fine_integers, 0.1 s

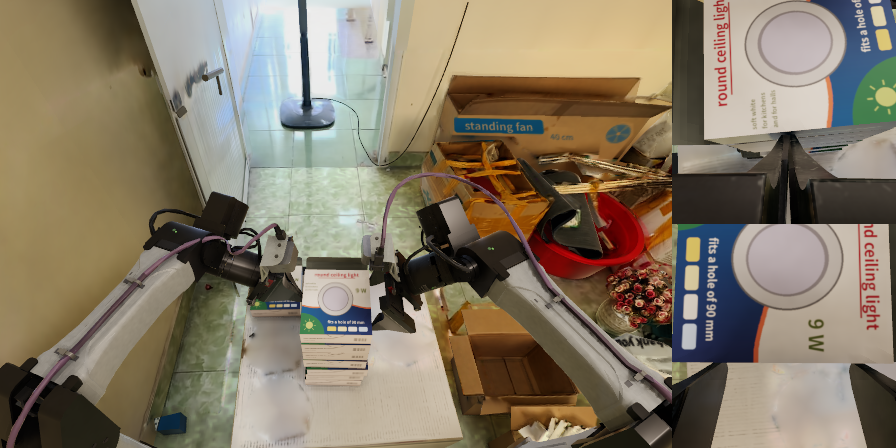R 258 -67 256, 2 81 -58, 100 -2 0, 86. L 273 72 256, -9 -89 -44, -99 12 -5, 0. Camera -60 16 835, 66 -2 -75, -1 -100 2
25762,-6698,25554,-16755,-16345,-8557,8615,27273,7177,25558,14057,-16403,9323,0

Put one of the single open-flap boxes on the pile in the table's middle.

26589,-8928,25124,-16233,-16468,-8264,8568,27594,9740,24859,14496,-16337,8687,1500
